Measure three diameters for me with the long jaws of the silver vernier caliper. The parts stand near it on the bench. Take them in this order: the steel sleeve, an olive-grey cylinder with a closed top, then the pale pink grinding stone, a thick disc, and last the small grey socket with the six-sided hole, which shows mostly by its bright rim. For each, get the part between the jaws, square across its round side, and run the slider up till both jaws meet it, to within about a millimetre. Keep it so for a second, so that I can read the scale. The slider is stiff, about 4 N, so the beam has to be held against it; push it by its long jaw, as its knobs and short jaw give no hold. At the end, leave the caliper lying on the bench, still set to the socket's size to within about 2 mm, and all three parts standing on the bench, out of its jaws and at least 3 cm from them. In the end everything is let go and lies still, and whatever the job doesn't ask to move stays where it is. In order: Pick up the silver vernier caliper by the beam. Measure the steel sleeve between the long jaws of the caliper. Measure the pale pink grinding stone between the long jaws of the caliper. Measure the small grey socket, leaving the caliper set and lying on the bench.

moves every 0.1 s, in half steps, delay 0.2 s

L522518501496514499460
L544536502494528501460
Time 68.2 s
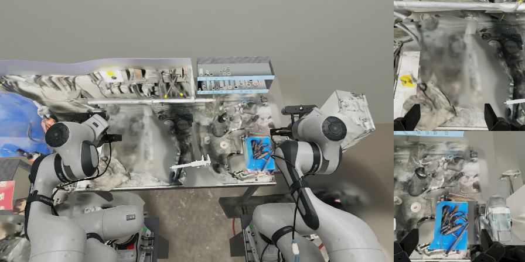C559 R592702373500587549600498503089e584656221 L399707366499589545600498505089e424654219

L560550507492536499460
L555548508494536499461
L532528505496520499471
L532528505496520499482
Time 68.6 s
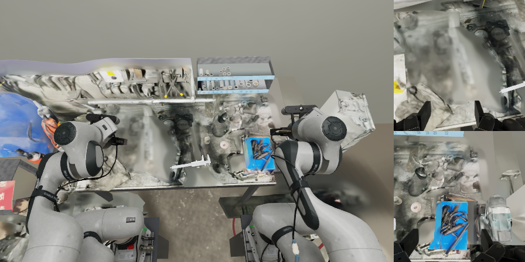C559 R592702373500587549600498503089e584656221 L410715367508592539598499482055e418652221

L542536502495528503492
L538534503494520499500
L537532507496520499500
L538536503496528501500
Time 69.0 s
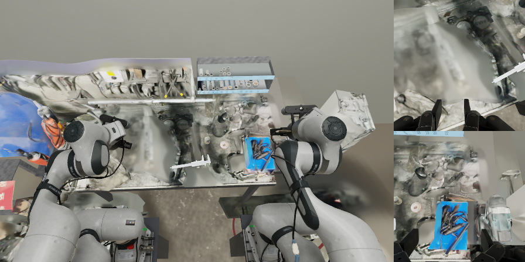C559 R592702373500587549600498503089e584656221 L417722367513593535594499467036e412648225

L538534501496522501500
L537534507498520502500
L538538503495526503500
L536534503496522501500
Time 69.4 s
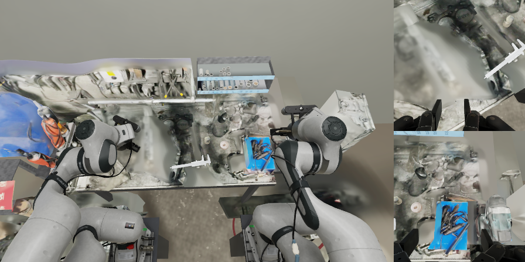C559 R592702373500587549600498503089e584656221 L425729367517594529586500449036e406643232

L539536510496520501500
L540538506495526503500
L538536501496522501500
L539536508498522502500
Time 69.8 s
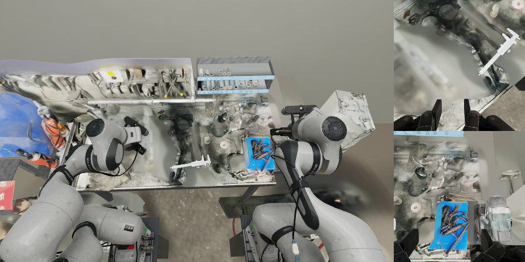C559 R592702373500587549600498503089e584656221 L432736368519596523577500436036e404639239

L540538504497526504500
L540540504495520503500
L539544510498520502500
L537542507498526502500
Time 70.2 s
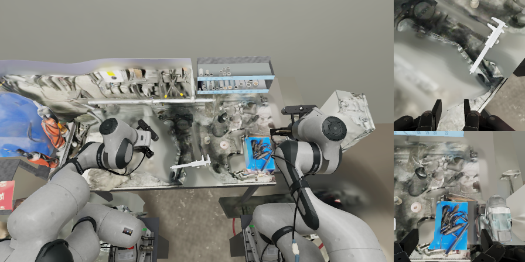C559 R592702373500587549600498503089e584656221 L440745368520597517566500425036e402634250

L540544502498522502500
L539548508497520504500
L540548506497522504500
L542556504497522504500
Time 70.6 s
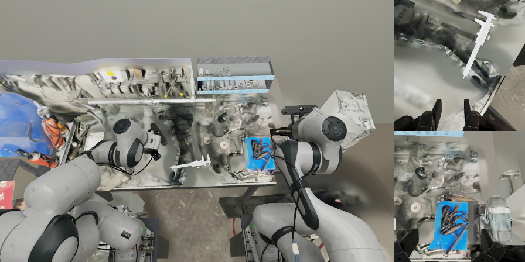C559 R592702373500587549600498503089e584656221 L447753369520597512552500415036e405629264

L543558508499522504500
L539558508499522504500
L540560506497520504500
L525536506498512502500
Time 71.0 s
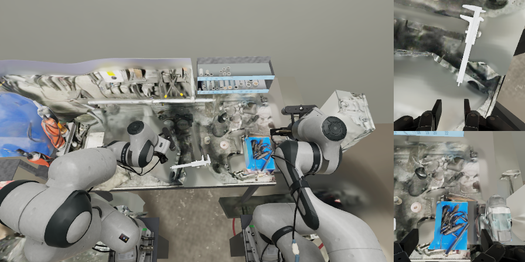C559 R592702373500587549600498503089e584656221 L456765369518598508537500407036e410627279

L523532505500510502500
L520530503500512500500
L524544501500512502500
L523536505500510502500
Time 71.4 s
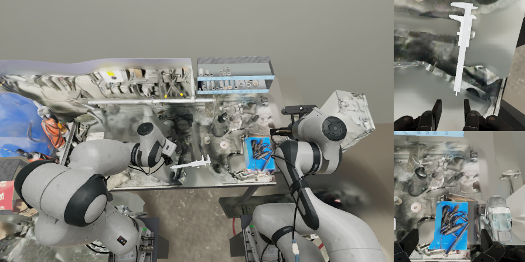C559 R592702373500587549600498503089e584656221 L461773370517598505528500404036e418627289

L518522505500508502500
L510512501
L508514501500504500500
L508514503
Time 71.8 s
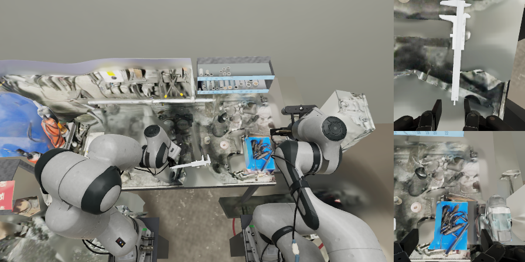C559 R592702373500587549600498503089e584656221 L464778370516599504523500403036e424629296

L510516501500504500500
L510514501500504502500
L510512501500504502500
L510512503500504500500
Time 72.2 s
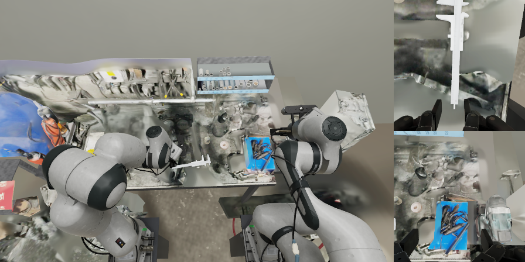C559 R592702373500587549600498503089e584656221 L466781370515599503519500402036e427630298

L506510503
L502506500
hold
hold
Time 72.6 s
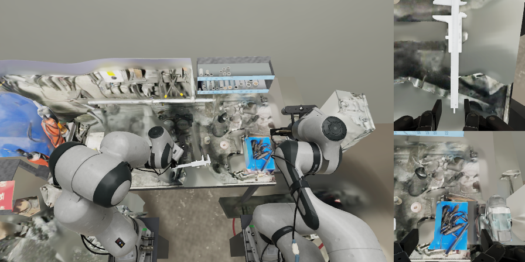C559 R592702373500587549600498503089e584656221 L467783371515599503518500402036e429631300

hold
L500516500499500508500
L498532502497500518500
L495550503496500526500
L495550507496500526500
L495530503498500516500
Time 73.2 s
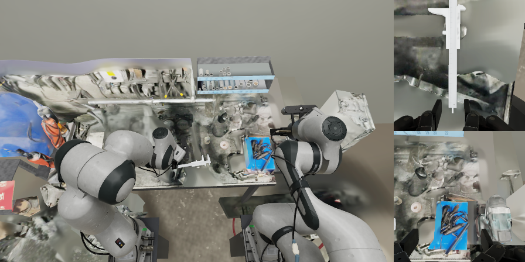C559 R592702373500587549600498503089e584656221 L466790370503600500518500402036e433633304

L497522504499500510500
L494522501499500508500
L494526501499500508500
L501522504
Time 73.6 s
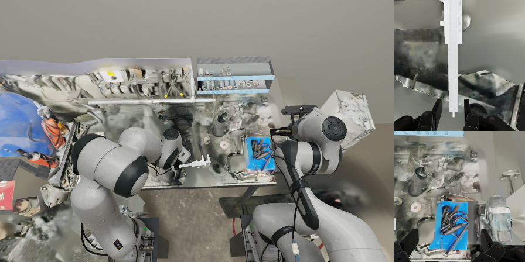C559 R592702373500587549600498503089e584656221 L465795370496600499517500402036e439636309

L501516504
L498516502
L500516502
L502516500
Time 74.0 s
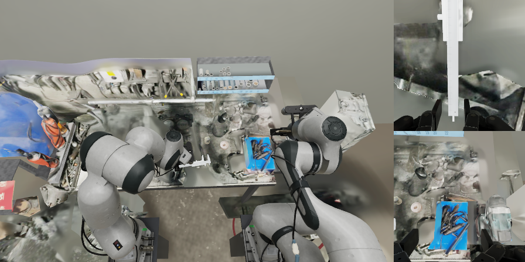C559 R592702373500587549600498503089e584656221 L465799371495600499517500402036e442638312

L502514502
L500512502
L500508502
L500504500
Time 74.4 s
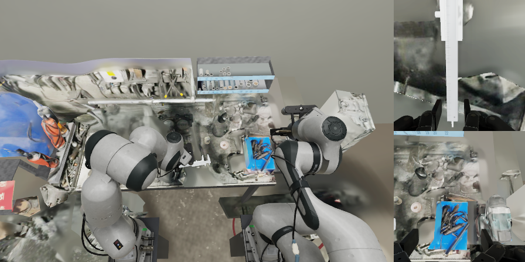C559 R592702373500587549600498503089e584656221 L466801371495600499517500402036e443639313

hold
L500502502500500500464
L500502502500500500464
L500502500500500500467
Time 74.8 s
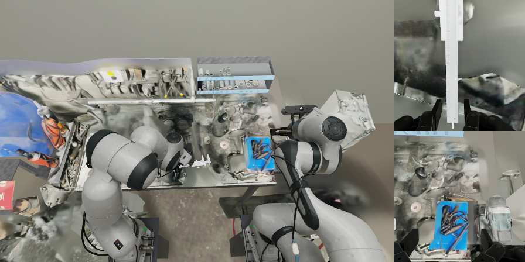C559 R592702373500587549600498503089e584656221 L466801371495600499517500402034e444640314

L502502500500500500478
L500500500500500500484
L500500500500500500484
L500500500500500500484
